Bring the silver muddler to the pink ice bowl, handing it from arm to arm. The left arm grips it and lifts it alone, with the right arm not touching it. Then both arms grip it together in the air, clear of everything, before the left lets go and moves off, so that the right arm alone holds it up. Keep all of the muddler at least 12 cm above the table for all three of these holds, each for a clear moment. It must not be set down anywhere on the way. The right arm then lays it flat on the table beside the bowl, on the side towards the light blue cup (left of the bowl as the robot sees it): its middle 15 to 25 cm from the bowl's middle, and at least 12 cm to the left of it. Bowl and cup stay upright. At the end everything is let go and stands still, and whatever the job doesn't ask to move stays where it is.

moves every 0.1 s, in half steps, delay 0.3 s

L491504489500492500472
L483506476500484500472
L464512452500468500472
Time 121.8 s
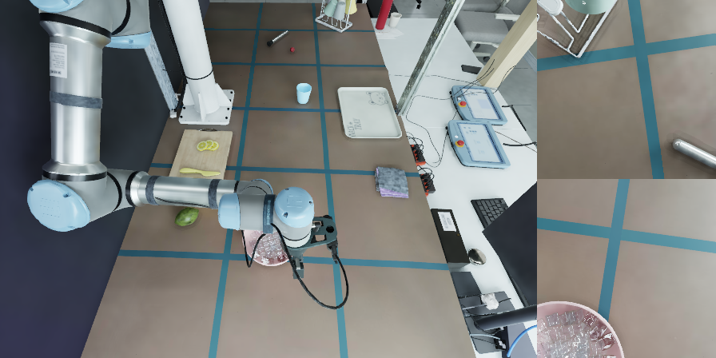C556 R514700313506600501506501400087 L547696735495600500477498403087

L447518430502454498490
L431524407502442498482
L421526394502432498500
L414528385502426498500
L412528381502424498500
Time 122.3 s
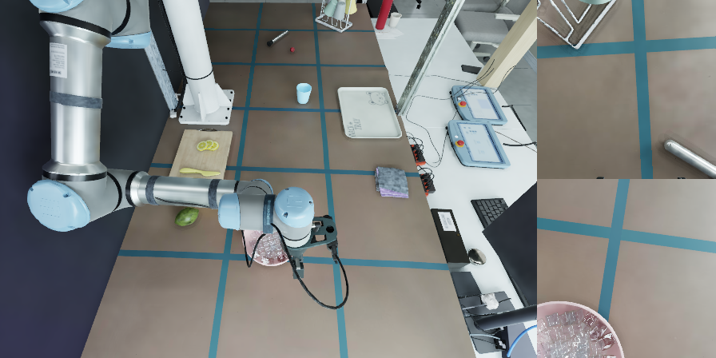C556 R514700313506600501506501400087 L543698731496600499488499401061

L409530378502422498500
L407530378502422498500
L407530378502420496500
L407530378502420496500
L407550378502420496500
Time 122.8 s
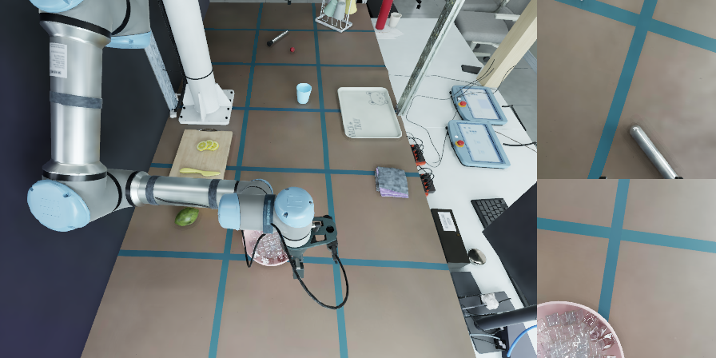C556 R514700313506600501506501400087 L531702714497600499526500403059

L409570380502422498500
L421604396502434498500
L435632413500444498500
L455632439500462498500
L467624462500474500500
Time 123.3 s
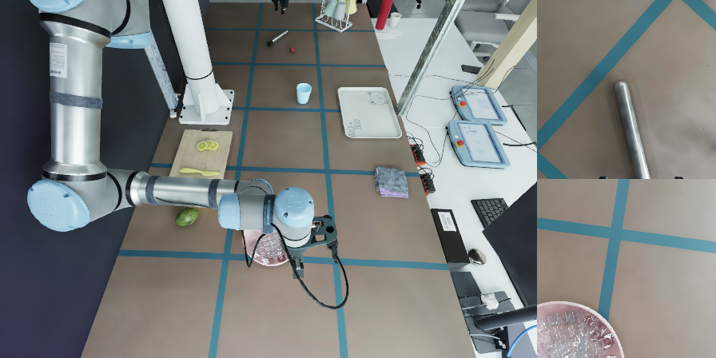C556 R514700313506600501506501400087 L517709696499600500562500422059

L479596478500484500500
L489572489500492500500
L495546495
L498526496
L500514498
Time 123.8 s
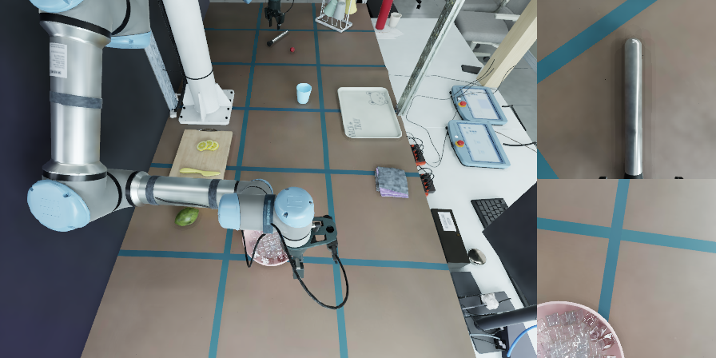C556 R514700313506600501506501400087 L510727687500600500577500436059

L500508498
L500504498
hold
hold
hold
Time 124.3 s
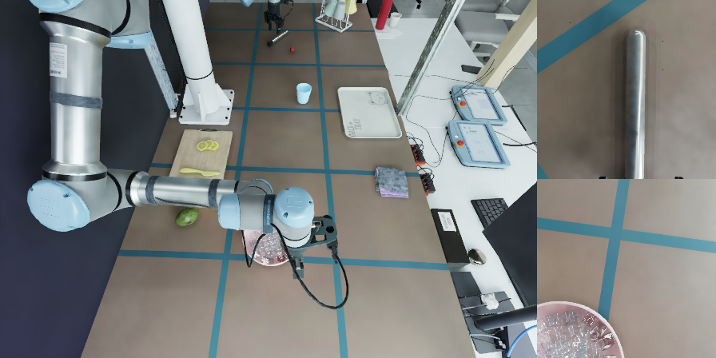C556 R514700313506600501506501400087 L510731686500600500578500437059

L500524500
L500546500
L500574500
L500594500
L500588500
L500578498
L500556498
L500538500
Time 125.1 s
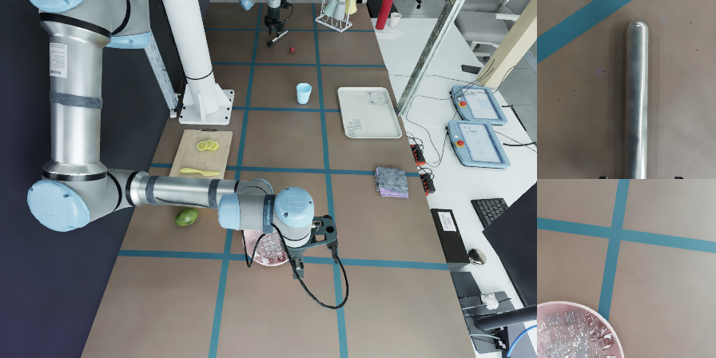C556 R514700313506600501506501400087 L510739686500600500577500437059

L500524500500498500460
L500514500500498500460
L500508500500498500460
hold
L500502500500500500460
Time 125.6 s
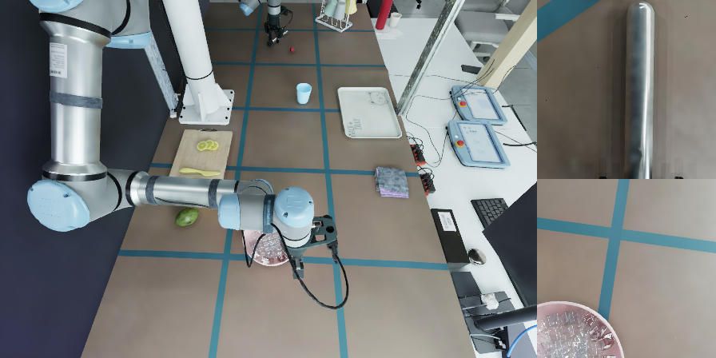C556 R514700313506600501506501400087 L510747686500600500578500437059

L500500500500500500464
L500500500500500500477
L500500500500500500477
L500500500500500500477
hold
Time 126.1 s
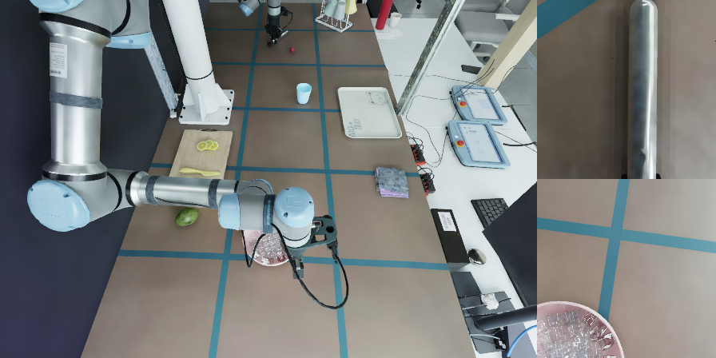C556 R514700313506600501506501400087 L510748686500600500578500438023

R503498522502500500467 L500478500
R505498546504500500467 L500458500
R511494593508502501467 L500414498
R516492635512502501490 L500376498
R520490671516502502478 L500342482498504498490
R521488697520504502493 L500320468496506498490
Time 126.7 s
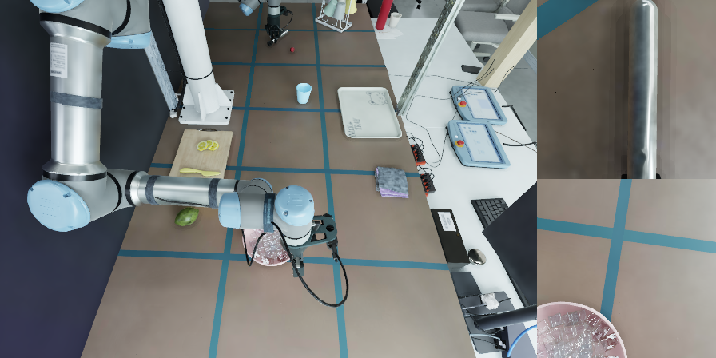C556 R514700315506600502506502400082 L510746686500600500578500438023

R523488713522504501500 L502320433492512497490
R524486721522504501500 L503324405487516495490
R524486725522502501500 L505352369483522494490
R524486727522502501500 L506378340481528492490
R525484731522502501500 L507414318479532490490
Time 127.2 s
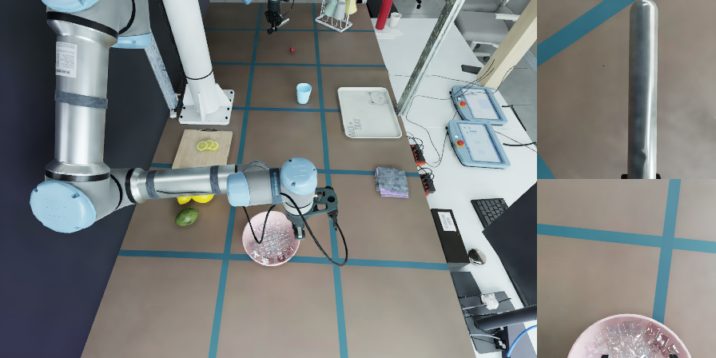C556 R517698340505599510505510401054 L510724682501600498577498436023

R525484731522502501500 L509440302477534489490
R525484731522502501500 L508462294475534489490
R525484731522502501500 L509474287475536489490
R525484731523504503500 L509482285475536489490
R525484731523504503500 L509486284475536489490
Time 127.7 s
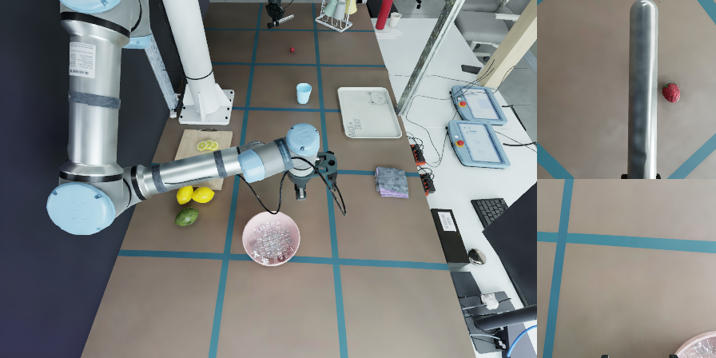C556 R521697374505598521503521402054 L511708658504599488567489426023

R523484731523504503500 L509488284475536489490
R523484731522502501500 L509488284475536489490
R523484731522502501500 L509490285475536489490
R525484731522502501500 L509490285475536489490
R525484729522502501500 L509490285475536489490
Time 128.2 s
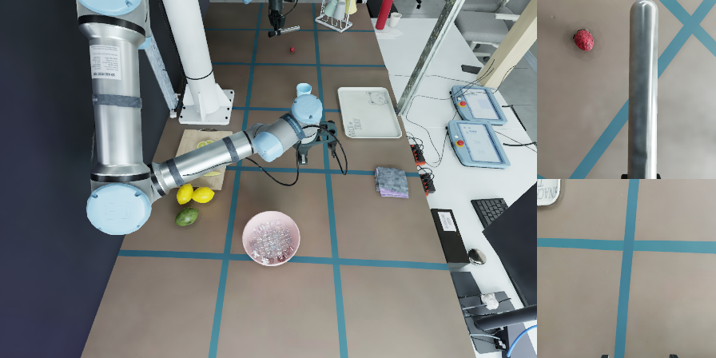C556 R525695408504595532501532405054 L513705626506596474551475418023

R525486729522504501500 L509490284475536489490
R525486729522504501500 L509490284475536489490
R525486729522504501500 L509490284474536487490
R525486729522504501500 L509490285474536487490
R525486729522504501500 L509490285474536487490
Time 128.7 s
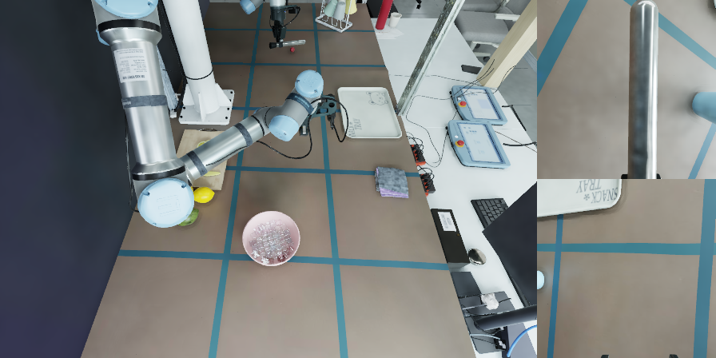C556 R529692442504590543499543410054 L515704593505592460534461414023

R525484729522504501500 L509490285475536489490
R525484729522502501500 L509488285475536489490
R524484725522502501500 L510488291475534489490
R524484721522502501500 L509488298477534489490
R520486693520502502500 L506490328479528490490
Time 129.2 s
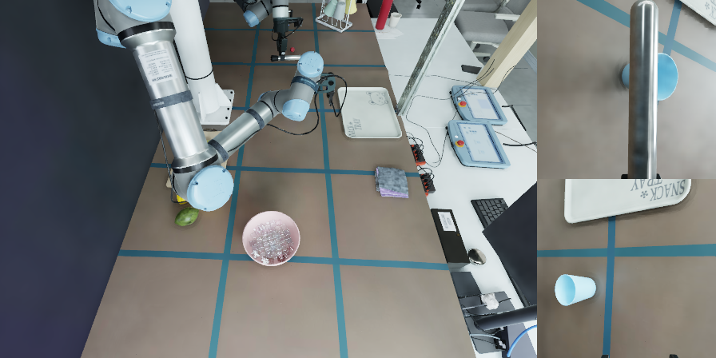C556 R533691476504585553497553415054 L517703561502585448515448416023

R517488665516502502500 L505492354483524492490
R512490623512502503500 L504494395487518495490
R508492590508502501500 L501496423492514497490
R505496558506502501500 L501496454494510497490
R502496534 L499498474496506498490
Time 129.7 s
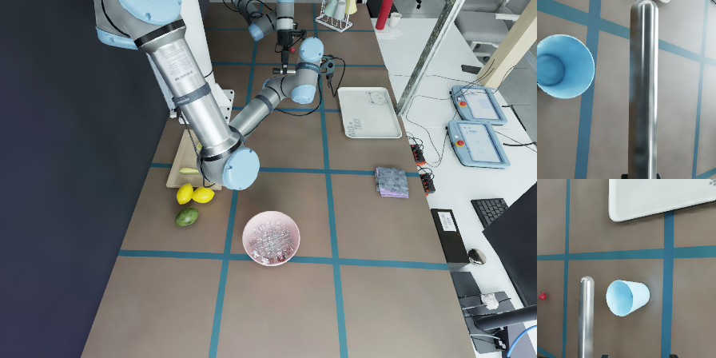C556 R537689506504579561496562421054 L518702533498579438499438421023

R502498520 L498498486
R501498510 L499498494
R501500506
R500500504
hold
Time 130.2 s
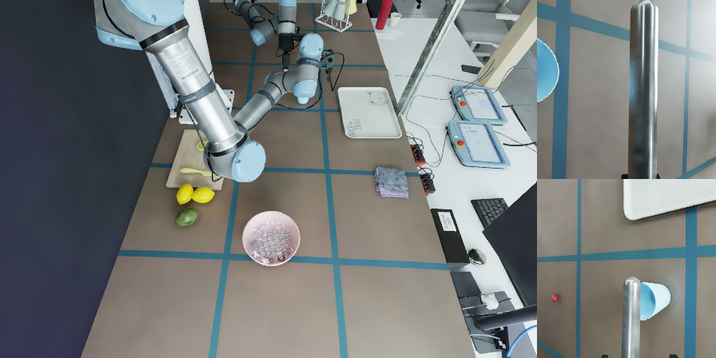C556 R537688515504577564494564423054 L518701525496577436495436424023

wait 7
R502518514
R503536530
R506560550500502502500
R507578564
R505574560
R504564552
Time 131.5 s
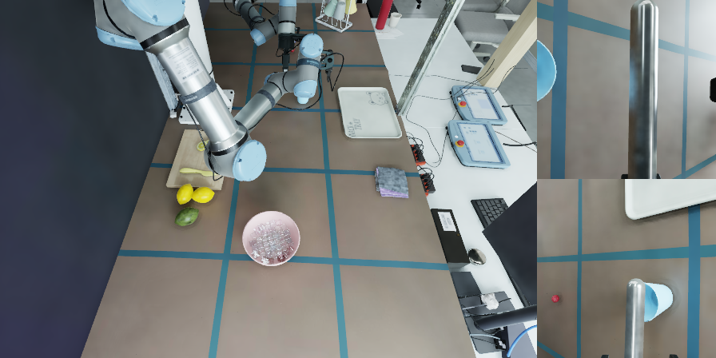C556 R538690517504577564494564423054 L518701525495576436495435424023

R502546538
R501532526
R500520516500500500460
R501512510500500500460
R500506504500500500460
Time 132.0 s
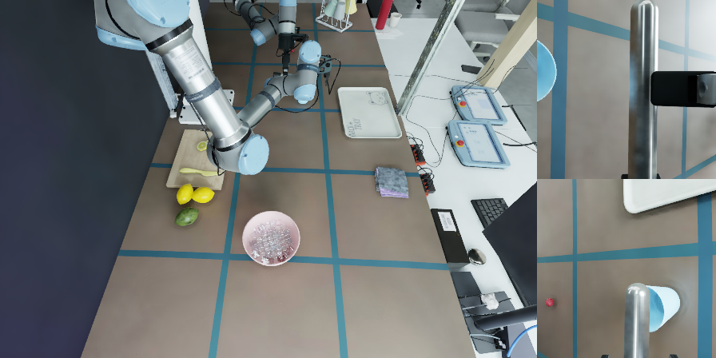C556 R539700525504577564493564424054 L518701525495576436495435424023

hold
R500500500500500500460
R500500500500500500471
R500500500500500500477
R500500500500500500477
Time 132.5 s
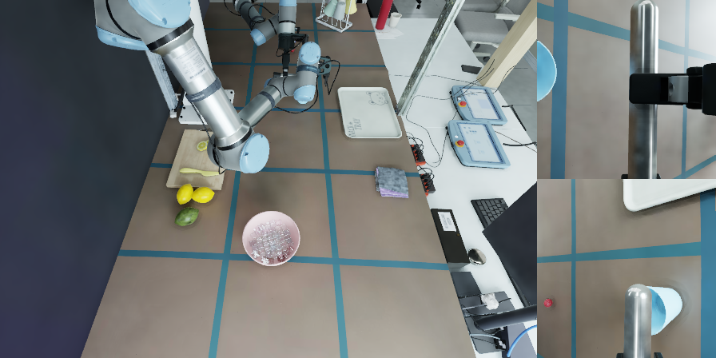C556 R539701527504577564493564424026 L518701525495576436495435424023

R500500500500500500477
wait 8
L500500500500500500532
L500500500500500500532
L500500500500500500532
L500500500500500500532
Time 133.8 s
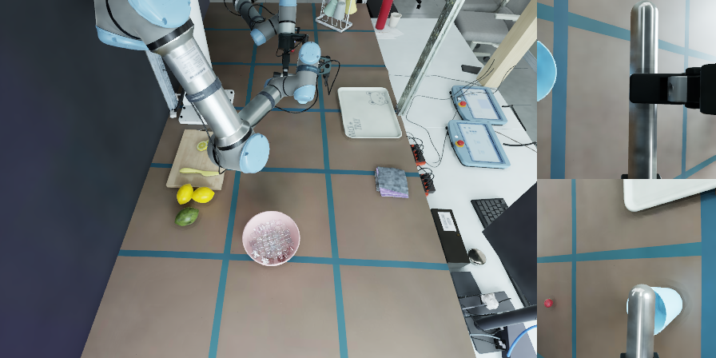C556 R539701527504577564493564424023 L518701525495576436495435424023

L501486512500500500530
L501470526500500500514
L504438552
L505410576
L507390594
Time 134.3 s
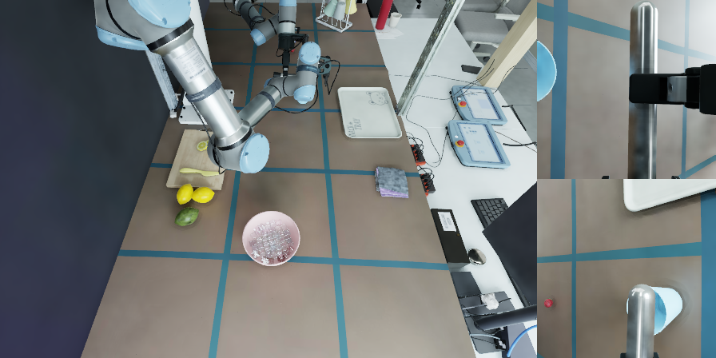C556 R539701527504577564493564424023 L518701525495576436495435424055

L506378604
R495502478496500500490 L507388594
R491502459494500501490 L506402582
R482502414486500502490 L503426562
R473502374482500500490 L501446546
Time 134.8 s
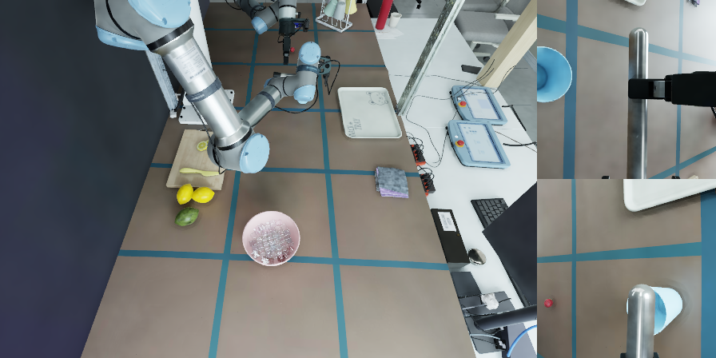C556 R539701527504577564493564424023 L519688536495576436495435424055

R467502339476500501490 L501466530
R460504313474500501490 L500480518
R456504298470500501490 L501490510
R453504290470500501490 L500494504
R453502286468500502490 L500496502
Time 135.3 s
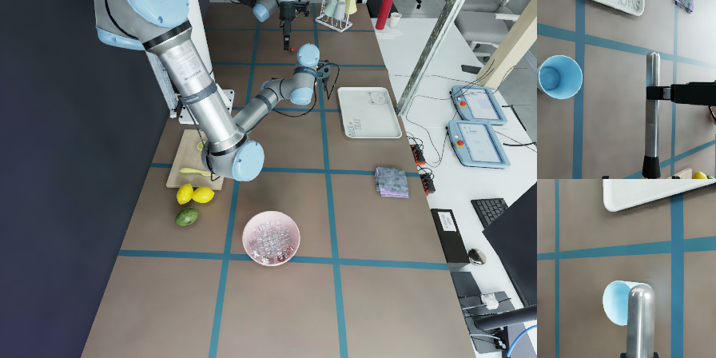C556 R536702514504581558493559419023 L520677545495576436495435424055

R453502286468500502490
R453502284468500502490
R453502284470500501490
R451502284470500501490
R451502284470500503490
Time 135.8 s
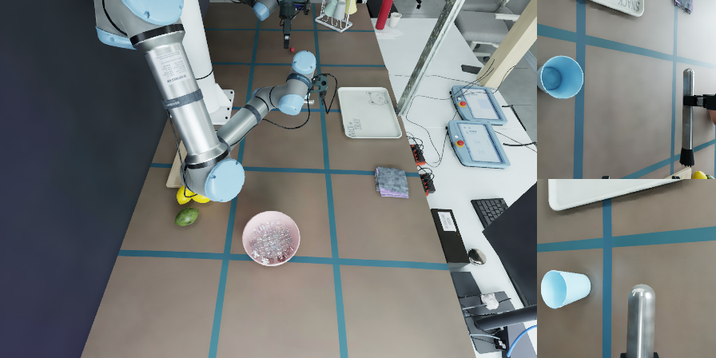C556 R529703483503589545493545411023 L520676546495576436495435424055

R451502284468500504490
R451500284468500504490
R451500286468500502490
R451500284468500502490
R451508286468500502490
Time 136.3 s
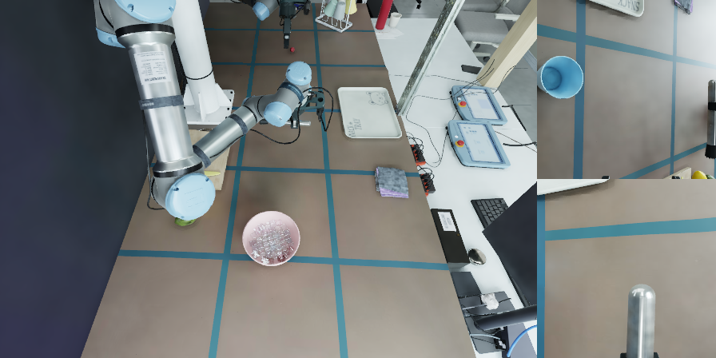C556 R522704450502595530493530405023 L520676546495576436495435424055

R451514286470500501490
R454540294470498501490
R455564302472498501490
R462604329476500501490
R467638355478500503490
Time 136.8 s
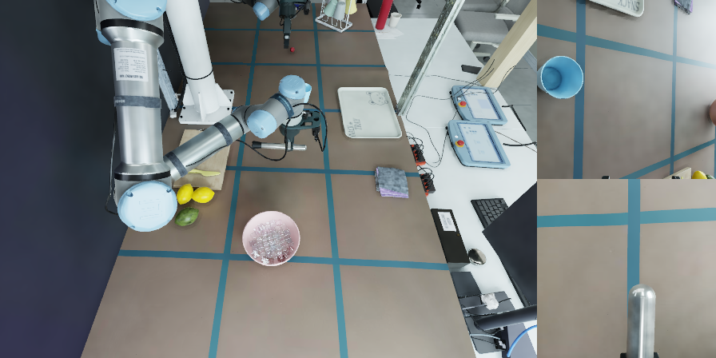C556 R515705418501599514493514401023 L520676546495576436495435424055

R476666394484500502490
R481684428490500501490
R489670455494500501490
R491654473
R494620485
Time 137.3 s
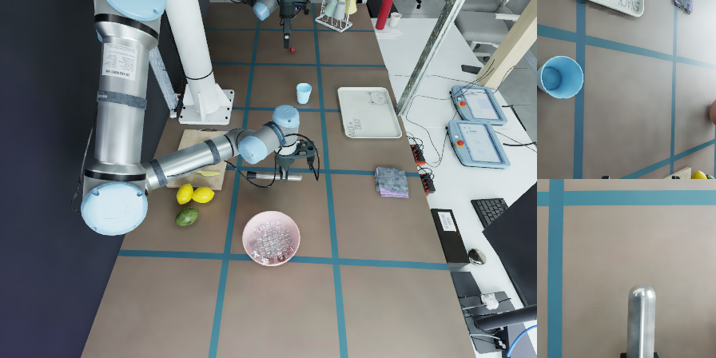C556 R510721394500600502493502400023 L520676546495576436495435424055

R497592494
R500564496
R500546498
R500528498
R500516500
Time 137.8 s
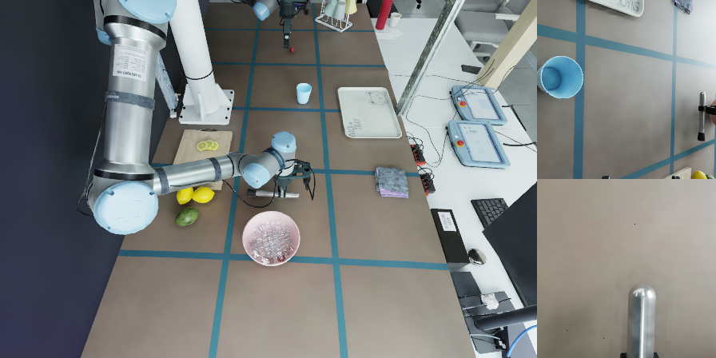C556 R509742390500600500493500400023 L520676546495576436495435424055

R500508500
hold
hold
hold
hold
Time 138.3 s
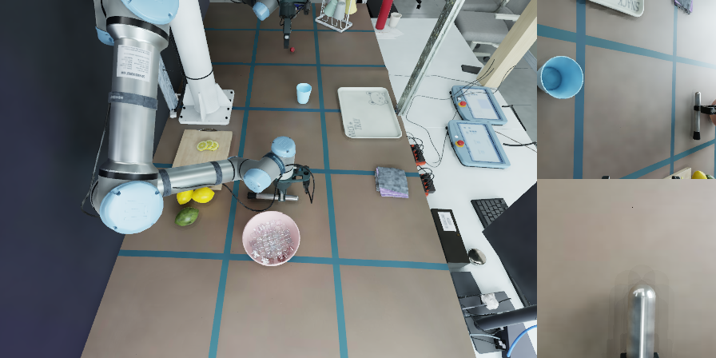C556 R509747390500600500493500400023 L520676546495576436495435424055

R500504500
R500506500
R500506500
R500506500
R500504500500500500532
R500502500500500500532
R500502500500500500532
R500500500500500500532
R500482500500500500529
